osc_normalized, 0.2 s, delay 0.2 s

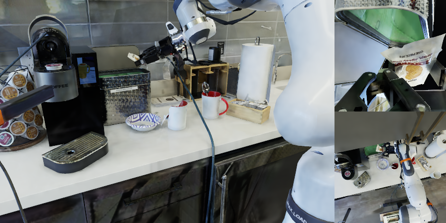R 778 147 267, 31 85 -42, -95 28 -14, 54. Camera -249 437 451, 86 -36 -36, -38 -92 0

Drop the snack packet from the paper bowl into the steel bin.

[0.001, -0.011, 0.009, -0.009, 0.004, -0.008, 0.68]
